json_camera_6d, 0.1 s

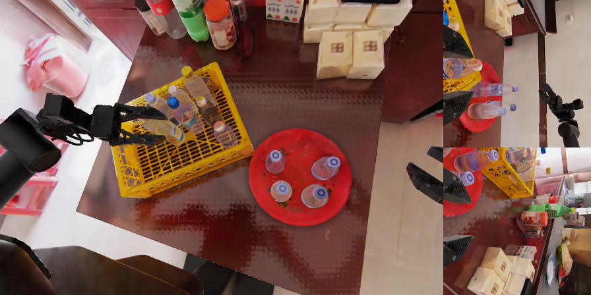R 394 26 416, -43 -60 68, 80 -61 -3, 46. L -149 -51 540, 100 6 8, -4 98 -17, 46. Camera 731, -22 -25 -94
{"right": {"position": [0.394, 0.026, 0.416], "rotation": [-0.427, -0.526, -0.735, 0.795, -0.606, -0.029], "gripper": 0.046}, "left": {"position": [-0.149, -0.051, 0.540], "rotation": [0.088, -0.164, -0.983, -0.043, 0.985, -0.168], "gripper": 0.046}}

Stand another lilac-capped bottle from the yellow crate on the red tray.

{"right": {"position": [0.394, 0.026, 0.416], "rotation": [-0.427, -0.527, -0.735, 0.795, -0.606, -0.027], "gripper": 0.046}, "left": {"position": [-0.204, -0.082, 0.555], "rotation": [0.160, -0.161, -0.974, -0.032, 0.985, -0.169], "gripper": 0.046}}
